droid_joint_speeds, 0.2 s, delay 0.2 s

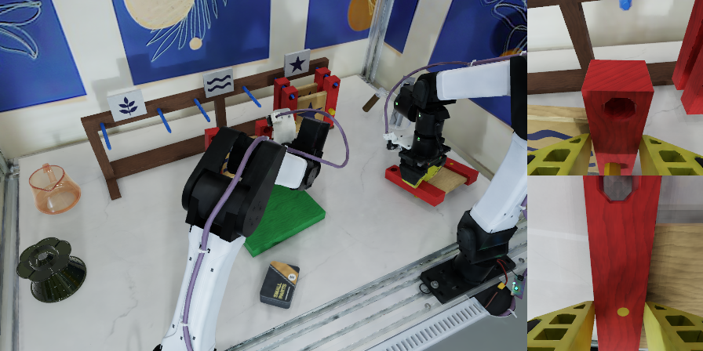R joints -8 92 58 -65 4 -16, 220 -349 49, -19 -3 -98, 16 -99 0, 33. L joints -52 123 79 12 -51 -19, 436 -39 108, 94 5 -34, 2 -99 -10, 32. Camera -200 257 693, 65 -29 -70, -41 -91 0

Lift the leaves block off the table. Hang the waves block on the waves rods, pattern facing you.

[0.00, 0.00, 0.00, 0.00, 0.00, 0.00, 1.00, 0.00, 0.01, 0.03, 0.07, -0.01, 0.00, 1.00]
